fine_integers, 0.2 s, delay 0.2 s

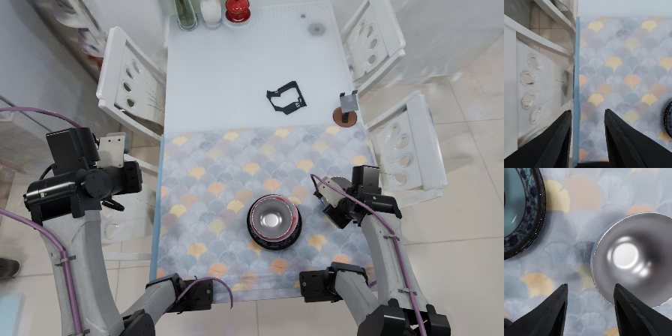R 209 -250 102, 22 11 -97, 64 -77 6, 42. L 285 282 304, 45 3 -89, 3 -100 -1, 29. Camera 55 -5 885, 36 -1 -93, -7 -100 -2
20888,-24966,10166,-29035,-10650,-3844,4169,28485,28212,30413,-30358,-403,-7233,2935

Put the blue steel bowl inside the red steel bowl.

21707,-24730,7187,-29074,-10642,-4065,4190,28168,27944,31599,-30313,-159,-7718,2968
